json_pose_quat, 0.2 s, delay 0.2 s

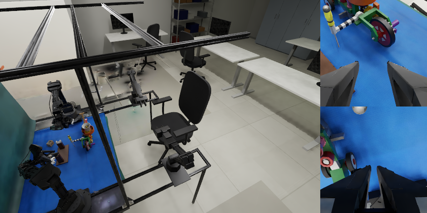R -9 -132 202, 0 -15 -99, 96 -28 5, 6. L 54 136 231, -63 -63 -45, -71 70 0, 31. Camera -346 1033 1182, -32 -70 -63, -91 42 0
{"right": {"position": [-0.009, -0.132, 0.202], "rotation": [0.063, 0.799, 0.597, -0.044], "gripper": 0.006}, "left": {"position": [0.054, 0.136, 0.231], "rotation": [0.483, 0.328, -0.787, 0.200], "gripper": 0.031}}

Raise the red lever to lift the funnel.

{"right": {"position": [-0.075, -0.159, 0.201], "rotation": [0.045, 0.771, 0.635, -0.025], "gripper": 0.000}, "left": {"rotation": [0.483, 0.328, -0.786, 0.200], "gripper": 0.032}}
